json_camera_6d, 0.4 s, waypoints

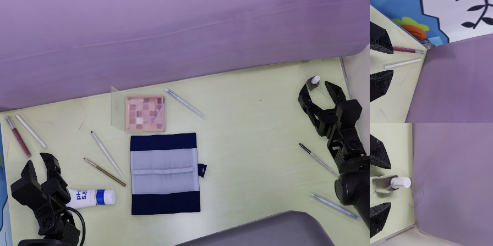R 375 -110 1146, -13 -77 63, 99 -14 3, 58. L -382 95 1029, -46 -57 68, 83 -55 10, 29. Camera 1127, 0 -19 -98
{"right": {"position": [0.375, -0.110, 1.146], "rotation": [-0.066, -0.625, -0.778, 0.990, -0.139, 0.027], "gripper": 0.058}, "left": {"position": [-0.382, 0.095, 1.029], "rotation": [-0.320, -0.613, -0.722, 0.829, -0.550, 0.100], "gripper": 0.029}}

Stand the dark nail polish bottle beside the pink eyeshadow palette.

{"right": {"position": [0.372, -0.114, 1.146], "rotation": [-0.066, -0.626, -0.777, 0.990, -0.140, 0.028], "gripper": 0.000}, "left": {"position": [-0.382, 0.096, 1.029], "rotation": [-0.319, -0.615, -0.721, 0.829, -0.550, 0.102], "gripper": 0.030}}
